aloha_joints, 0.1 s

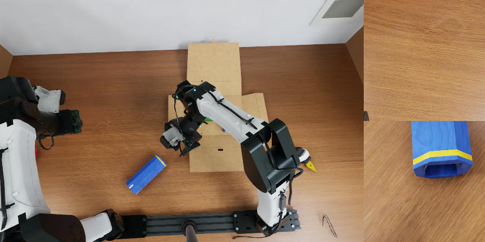R joints 32 120 92 -70 -42 -100, 252 43 102, -45 51 -73, 78 63 -4, 78. L joints 24 87 82 -68 4 16, 304 368 202, 29 5 -96, 14 -99 -1, 77. Camera 68 20 797, 37 -1 -93, -4 -100 -1
[0.413, 1.521, 1.440, -1.194, 0.078, 0.276, 0.77, 0.553, 2.098, 1.598, -1.222, -0.738, -1.742, 0.77]

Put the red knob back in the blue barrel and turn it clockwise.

[0.594, 1.685, 1.590, -1.253, 0.040, 0.230, 0.78, 0.607, 2.142, 1.596, -1.153, -0.779, -1.752, 0.78]
